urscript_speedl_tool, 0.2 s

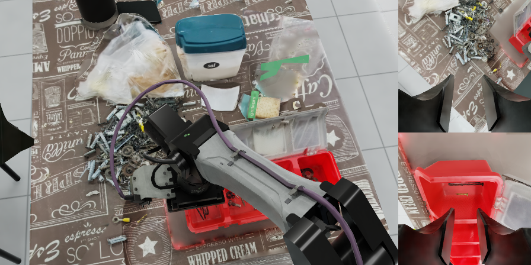R 0 806 276, -11 99 1, -19 -3 98, 31. L -306 631 318, 58 58 57, 79 -22 -57, 38. Camera 868, -2 89 45, 100 2 0

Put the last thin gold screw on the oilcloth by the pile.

speedl(in_tool([-0.002, 0.003, 0.000, 0.00, -0.01, 0.00]), a=5) # right
rq_move(166) # right
speedl(in_tool([0.000, 0.000, 0.000, 0.00, 0.00, 0.00]), a=5) # left
rq_move(143) # left
